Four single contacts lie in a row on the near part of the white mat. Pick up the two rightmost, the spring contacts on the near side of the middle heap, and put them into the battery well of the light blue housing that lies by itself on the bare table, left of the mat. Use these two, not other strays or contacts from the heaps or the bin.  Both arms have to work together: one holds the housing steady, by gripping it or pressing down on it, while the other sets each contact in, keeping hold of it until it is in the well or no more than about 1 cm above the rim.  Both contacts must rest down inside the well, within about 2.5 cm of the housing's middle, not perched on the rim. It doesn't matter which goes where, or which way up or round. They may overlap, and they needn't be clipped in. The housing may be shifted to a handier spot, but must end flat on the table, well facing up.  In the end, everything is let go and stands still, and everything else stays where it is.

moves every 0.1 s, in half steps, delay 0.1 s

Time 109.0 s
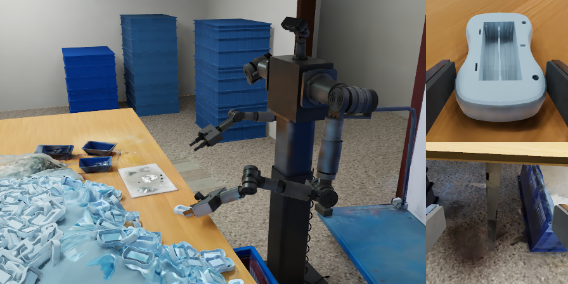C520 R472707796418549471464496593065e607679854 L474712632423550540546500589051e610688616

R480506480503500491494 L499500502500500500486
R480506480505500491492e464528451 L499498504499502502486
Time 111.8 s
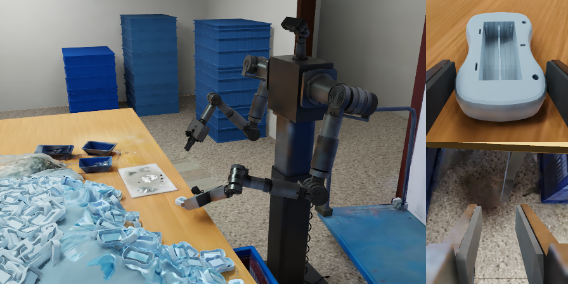C520 R466702778449583480462499592020e558693817 L473712648439550561571500571051e599682608

R501496496 L498500506
R501494496499500497500 L498498506500502500490
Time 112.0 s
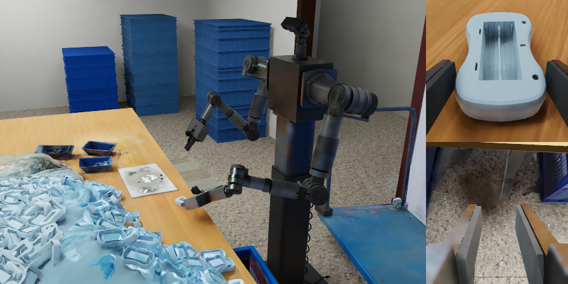C520 R466702778449584481462498592020e557693817 L473712649439550562571500571051e599682608

R501496496 L500498506
R501496496 L500500506500504500490
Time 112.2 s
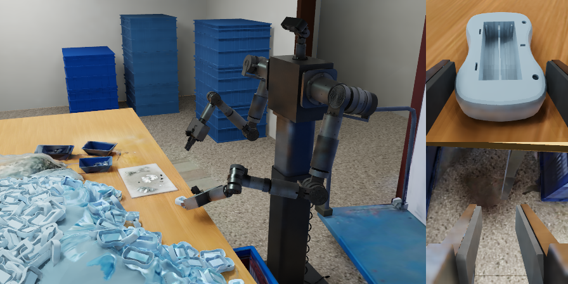C520 R466702778450584480462499592020e556693816 L473712649439550562571500570051e598682608

R501496496501500498500e485498507 L500500506
R501496498e480498508 L498500506
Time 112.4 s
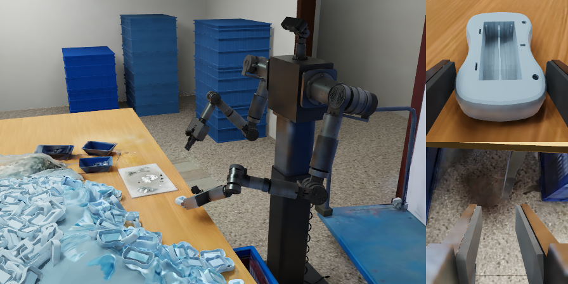C520 R467701777451585480462500593020e555693816 L473712650440550563573500569051e598681608

R498494499501498498500 L498500506
R503496499 L500500506500502500490
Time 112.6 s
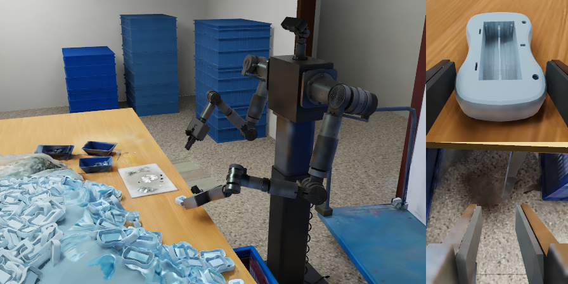C520 R467701777451585480462500592020e554692816 L473712650441550563573500569051e598681608

R501494498 L500498506
hold
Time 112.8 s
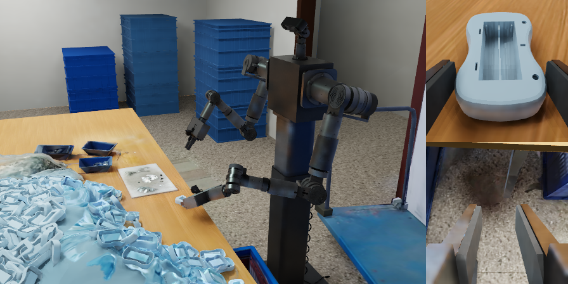C520 R467701777452585480462500592020e553692816 L473712651441550563573500568051e597681608

hold
hold
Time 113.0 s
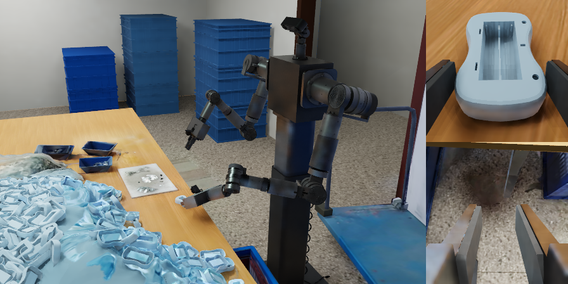C520 R467700777452585480462500592020e553692816 L473712651441550563573500568051e597681608

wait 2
R497502490501500498500e492498493
R488506468498500495500e480496484
R474508435494498494500e464492476
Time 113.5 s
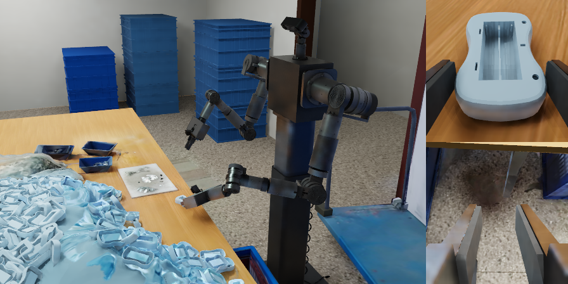C520 R466701775453586480462500592020e551692815 L473712651441550563573500568051e597681608

R466510405492496493500e451486465
R459510383493494491500e437480456
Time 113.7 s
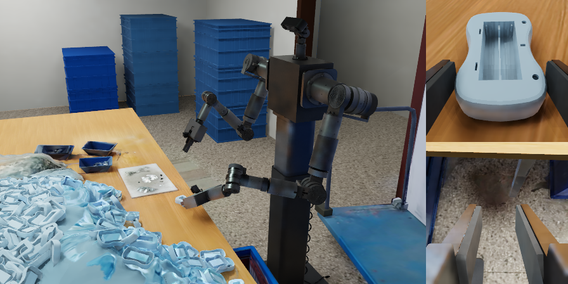C520 R463702768455587478461504592020e547691812 L473712651441550563573500568051e597681608

R458510368493494489500e427472450
R458508362495494490500e420464446
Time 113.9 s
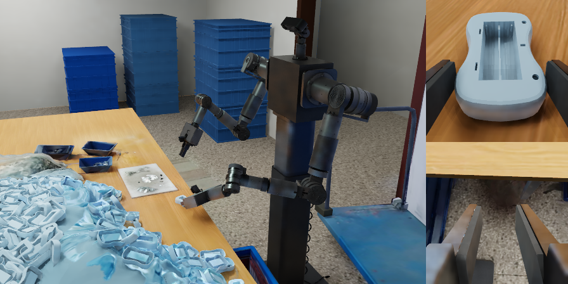C520 R458704752461588474460509591020e539688807 L473712651441550563573500568051e597681608

R460506364501496492500e418456443
R460506375505498493500e418448443
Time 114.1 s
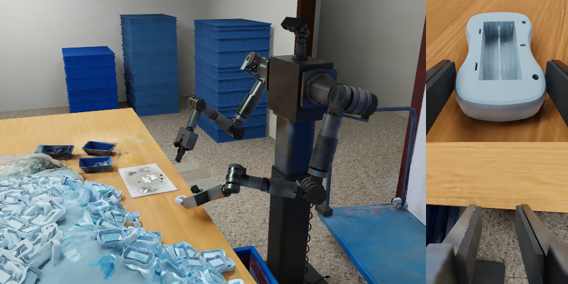C520 R455706741464589473459511591020e533685802 L473712651441550563573500568051e597681608

R460504388508500495500e422442444
R459504409510504497500e427440448
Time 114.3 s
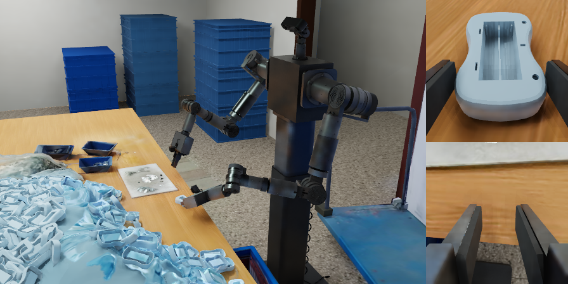C520 R451707729466591475460510591020e525679797 L473712651441550563573500568051e597681608

R458500428511506500500e435440455
R459500449512506502500e444444461
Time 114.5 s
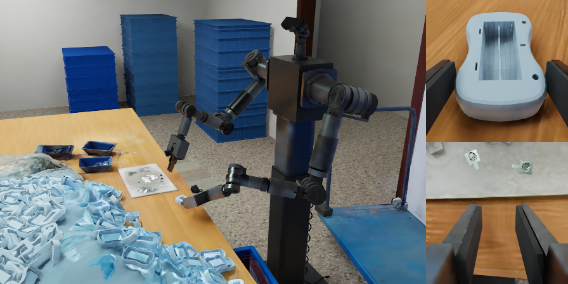C520 R447708720467592479462508592020e517674792 L473712651441550563573500568051e597681608

R462498465511506504500e456450469
R469496480509506503500e468462476
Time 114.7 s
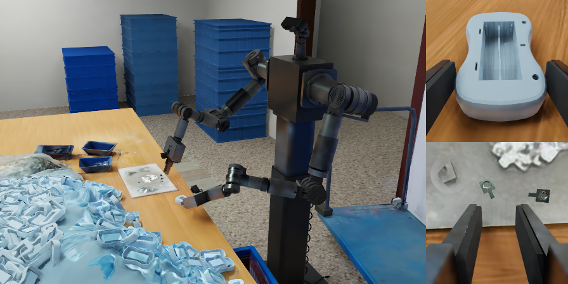C520 R443709715466593484464503593020e512668788 L473712651441550563573500568051e597681608

R481496489506504502500e480476484
R492496493e492490493
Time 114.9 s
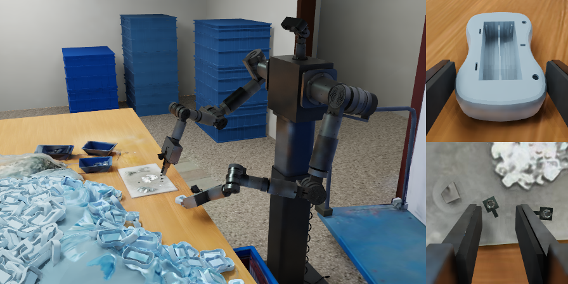C520 R441708714465593487466500594020e509665786 L473712651441550563573500568051e597681608

hold
hold
